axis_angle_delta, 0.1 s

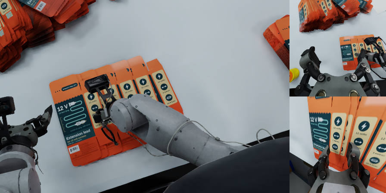R 434 130 30, 30 39 -87, 18 -92 -35, 55. L 446 303 253, 79 -6 -61, -8 -100 0, 120. Camera 196 61 1063, 24 -8 -97, -31 -95 0

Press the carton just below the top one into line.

right position: -0.2 0.7 0.1; rotation: 0.28 0.37 0.89 0.2; gripper: 5.5
left position: 0.0 0.0 0.0; gripper: 12.1
